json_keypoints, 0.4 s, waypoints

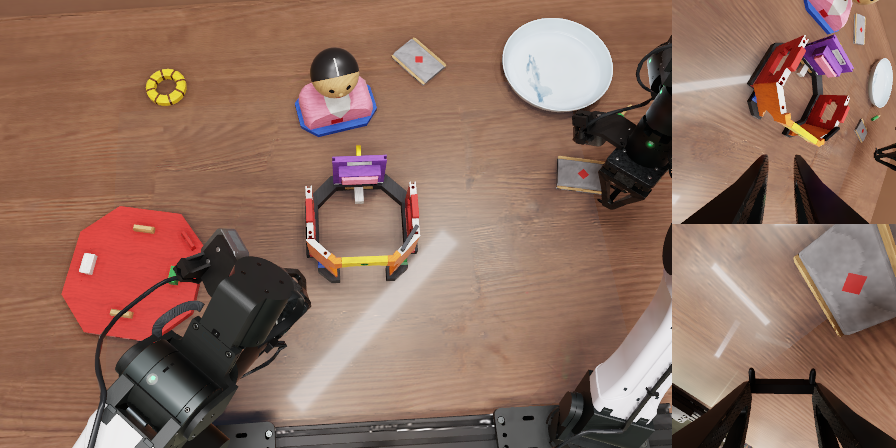R 318 -360 80, -27 5 -96, 65 -73 -22, 42. L 192 108 177, 56 -34 -75, 42 -66 62, 18. Camera 30 52 850, 33 0 -94, -6 -100 -2
{"right": {"points": [351.1, -366.0, 195.1, 298.3, -337.1, 86.8, 338.4, -382.3, 72.9]}, "left": {"points": [125.0, 149.4, 267.2, 200.3, 95.4, 188.6, 184.1, 120.9, 165.0]}}

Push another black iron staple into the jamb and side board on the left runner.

{"right": {"points": [337.2, -220.8, 236.0, 294.5, -184.1, 129.6, 298.9, -202.5, 123.3]}, "left": {"points": [125.0, 149.4, 267.0, 200.3, 95.3, 188.5, 184.0, 121.0, 164.7]}}
